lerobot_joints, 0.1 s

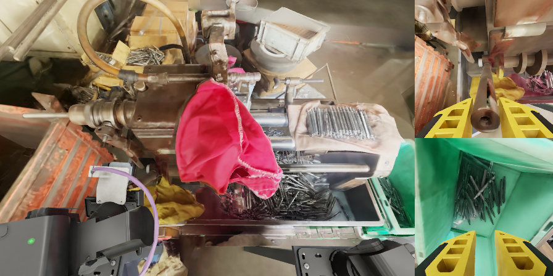R joints -68 159 117 -48 -2 93, 191 -762 -144, 3 0 -100, -33 94 -1, 19. L joints -73 54 28 -51 -40 -65, 149 191 82, 67 3 -74, -2 -100 -6, 26. Camera 48 1 539, 48 1 -88, 1 -100 -1
{"right_j1.pos": -67.9, "right_j2.pos": 158.6, "right_j3.pos": 117.0, "right_j4.pos": -47.8, "right_j5.pos": -1.6, "right_j6.pos": 93.0, "right_grip.pos": 20, "left_j1.pos": -72.9, "left_j2.pos": 54.5, "left_j3.pos": 28.5, "left_j4.pos": -51.1, "left_j5.pos": -40.4, "left_j6.pos": -65.3, "left_grip.pos": 28}

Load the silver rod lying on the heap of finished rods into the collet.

{"right_j1.pos": -66.6, "right_j2.pos": 157.2, "right_j3.pos": 113.6, "right_j4.pos": -42.2, "right_j5.pos": 2.0, "right_j6.pos": 72.2, "right_grip.pos": 20, "left_j1.pos": -72.9, "left_j2.pos": 54.5, "left_j3.pos": 28.5, "left_j4.pos": -51.1, "left_j5.pos": -40.4, "left_j6.pos": -65.3, "left_grip.pos": 0}
